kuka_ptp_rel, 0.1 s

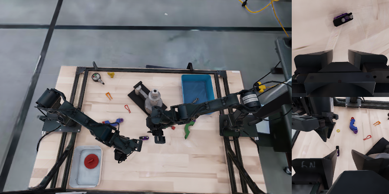R joints 9 103 73 -22 2 1, -56 8 135, -5 61 -79, 100 10 1, 36. L joints -24 98 55 -17 -13 80, -134 82 67, 0 -53 -85, -20 -83 52, 28. Camera -297 23 1031, 42 1 -91, 3 -100 1

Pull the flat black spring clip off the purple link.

R: PTP_REL {A1 0.20, A2 0.61, A3 -0.64, A4 1.23, A5 0.14, A6 0.16}
R: GRIP(35.6)
L: PTP_REL {A1 0.81, A2 -0.11, A3 -0.60, A4 0.68, A5 -0.19, A6 1.81}
L: GRIP(27.1)
